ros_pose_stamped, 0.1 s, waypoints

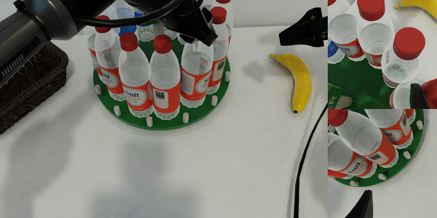R 349 -225 251, 43 52 -73, 43 -83 -34, 100. L 362 -45 264, 37 -53 -77, -83 -56 -1, 30. Camera -8 10 587, 54 3 -84, -1 -100 -4
right_pose: {position: {x: 0.3489, y: -0.2246, z: 0.2512}, orientation: {x: -0.916, y: -0.165, z: -0.278, w: 0.235}}
right_gripper: {position: 0.0998}
left_pose: {position: {x: 0.3622, y: -0.0454, z: 0.2644}, orientation: {x: 0.829, y: -0.443, z: 0.303, w: 0.154}}
left_gripper: {position: 0.0302}

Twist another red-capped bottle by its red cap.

right_pose: {position: {x: 0.3493, y: -0.2249, z: 0.2512}, orientation: {x: -0.916, y: -0.166, z: -0.278, w: 0.236}}
left_pose: {position: {x: 0.3643, y: -0.0503, z: 0.2866}, orientation: {x: 0.756, y: -0.541, z: 0.308, w: 0.204}}
left_gripper: {position: 0.0200}
